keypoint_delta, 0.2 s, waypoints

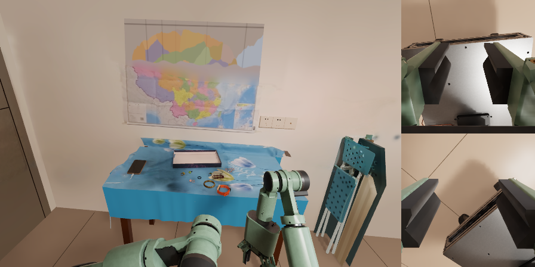R 198 626 431, 0 100 0, 67 0 -74, 47. L 23 626 272, 0 100 1, 99 0 -12, 28. Base. Head 0 21. Camera 625, 1 36 93, 100 -4 0

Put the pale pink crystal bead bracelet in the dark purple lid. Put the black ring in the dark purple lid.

R499486500503500496497500503 L500486500506500499497500500 B500500500
